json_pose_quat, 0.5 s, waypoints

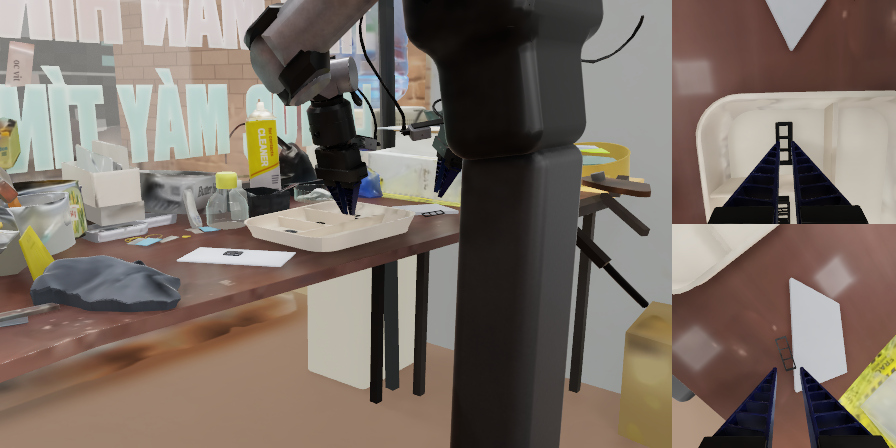R 238 -249 58, 32 8 -94, 75 -64 20, 28. L 338 -67 23, -4 -29 -95, -100 4 3, 15. Camera -508 952 285, 64 -74 -21, -76 -65 0
{"right": {"position": [0.238, -0.249, 0.058], "rotation": [0.033, 0.889, 0.426, 0.165], "gripper": 0.028}, "left": {"position": [0.338, -0.067, 0.023], "rotation": [0.118, 0.686, -0.712, 0.093], "gripper": 0.015}}

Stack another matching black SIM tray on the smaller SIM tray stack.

{"right": {"position": [0.243, -0.253, 0.057], "rotation": [0.041, 0.812, 0.561, 0.155], "gripper": 0.021}, "left": {"position": [0.341, -0.064, 0.022], "rotation": [0.118, 0.686, -0.712, 0.089], "gripper": 0.030}}
